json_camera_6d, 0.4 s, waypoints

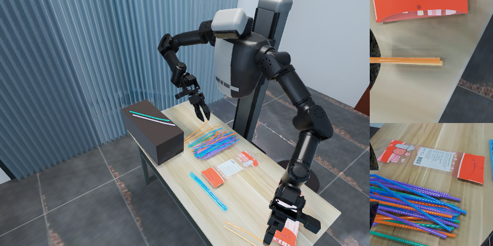R 126 -21 1286, 41 91 11, -58 17 80, 39. L 334 497 884, -19 90 39, -51 25 -82, 6. Camera 997, 0 -76 -65
{"right": {"position": [0.126, -0.021, 1.286], "rotation": [-0.704, 0.385, -0.597, -0.583, 0.168, 0.795], "gripper": 0.039}, "left": {"position": [0.334, 0.497, 0.884], "rotation": [0.838, 0.354, -0.415, -0.513, 0.252, -0.821], "gripper": 0.006}}

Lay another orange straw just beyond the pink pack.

{"right": {"position": [0.126, -0.021, 1.286], "rotation": [-0.704, 0.385, -0.598, -0.583, 0.168, 0.795], "gripper": 0.040}, "left": {"position": [0.335, 0.501, 0.886], "rotation": [0.841, 0.348, -0.415, -0.511, 0.253, -0.822], "gripper": 0.000}}
